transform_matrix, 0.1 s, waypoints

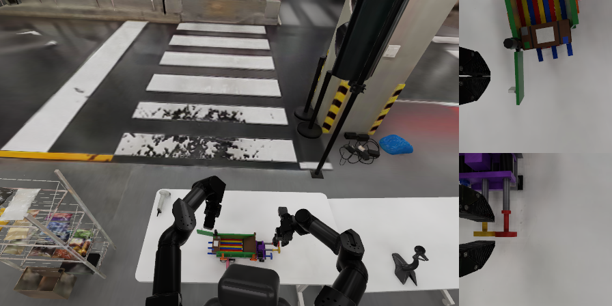R 441 -260 93, 1 -1 -100, -4 -100 1, 25. L 534 137 191, 3 17 -98, 21 96 18, 0. Camera -95 78 1398, 69 -4 -72, -2 -100 3
right matrix: 0.999 -0.036 0.007 0.441 -0.036 -0.999 -0.013 -0.260 0.007 0.012 -1.000 0.093; gripper: 0.025
left matrix: -0.978 0.207 0.035 0.534 0.210 0.962 0.173 0.137 0.002 0.176 -0.984 0.191; gripper: 0.000

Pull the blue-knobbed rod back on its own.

right matrix: 1.000 -0.018 0.001 0.391 -0.018 -1.000 0.005 -0.214 0.001 -0.005 -1.000 0.092; gripper: 0.024
left matrix: -0.977 0.210 0.038 0.534 0.214 0.962 0.168 0.137 -0.002 0.172 -0.985 0.191
